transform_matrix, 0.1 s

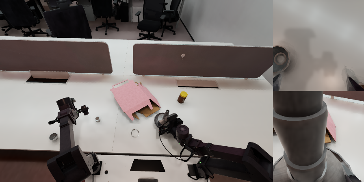R 266 -111 87, 84 41 -35, 44 -90 1, 83. L 268 458 121, 48 28 -83, 51 -86 0, 85. Camera -100 75 817, 64 0 -77, 2 -100 2
right matrix: 0.313 0.435 0.844 0.266 0.158 -0.900 0.406 -0.111 0.937 0.006 -0.351 0.087; gripper: 0.083
left matrix: 0.716 0.508 0.480 0.268 0.424 -0.861 0.279 0.458 0.555 0.004 -0.832 0.121; gripper: 0.085

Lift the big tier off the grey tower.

right matrix: 0.307 0.437 0.845 0.267 0.156 -0.899 0.408 -0.110 0.939 0.006 -0.344 0.089; gripper: 0.072
left matrix: 0.727 0.406 0.554 0.279 0.327 -0.914 0.242 0.418 0.604 0.005 -0.797 0.137; gripper: 0.086
